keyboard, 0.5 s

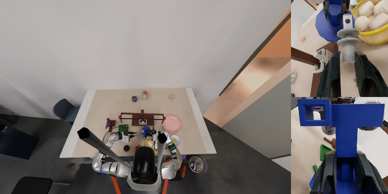R -10 907 346, -99 0 14, 10 -67 73, 20. L -95 913 328, 89 36 26, -3 63 -78, 16. Camera 1077, 0 78 63, 100 0 0

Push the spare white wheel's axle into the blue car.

R> x20 L> d10 r8 s7 i3 e6 j1 x16
